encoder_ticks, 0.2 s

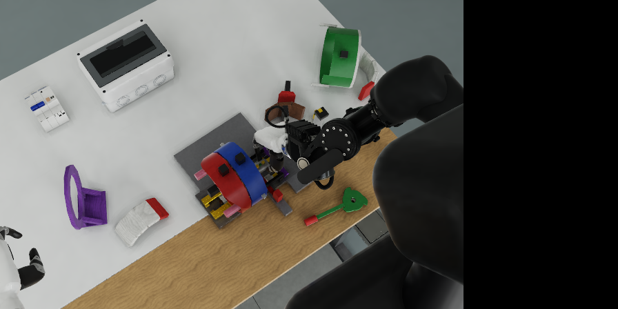R joints 86 0 -44 76 -10 -33 -32, 409 -76 59, -13 65 -75, 99 7 -11, 22, tips -110 116 151, -124 163 166, -106 114 121, -122 112 104, -143 110 95. L joints -19 80 -31 -99 67 33 -4, 416 408 291, 46 -64 -61, 88 24 42, 26, tips 48 113 187, 51 175 197, 52 125 145, 71 130 131, 93 133 126. Camera 27 244 1173, 36 -22 -91, -52 -85 0
3027,2044,1551,2911,1937,1676,1679,22,-110,116,151,-124,163,166,-106,114,121,-122,112,104,-143,110,95,1828,2958,1698,926,2808,2425,2008,26,48,113,187,51,175,197,52,125,145,71,130,131,93,133,126

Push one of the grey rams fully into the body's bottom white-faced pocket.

3028,2055,1557,2905,1941,1675,1672,0,-110,116,151,-124,163,166,-106,114,121,-122,112,104,-143,110,95,1828,2958,1698,926,2808,2425,2008,30,48,113,187,51,175,197,52,125,145,71,130,131,93,133,126
